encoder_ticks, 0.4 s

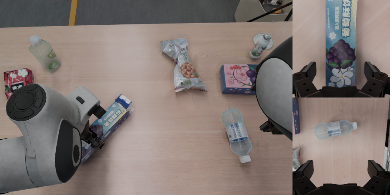R joints -1 -40 0 -155 1 112 46, 322 -251 289, -4 2 -100, -100 3 4, 85. L joints -5 -8 -14 -169 -25 168 3, 341 162 79, 11 -10 -99, -68 -74 0, 75. Camera 141 -1 772, 41 -1 -91, -4 -100 -1
2041,1595,2046,289,2059,3326,2569,85,1995,1960,1892,122,1765,3961,2087,75

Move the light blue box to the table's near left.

2041,1595,2046,289,2059,3326,2569,85,1973,2058,1894,147,1700,4033,2144,75
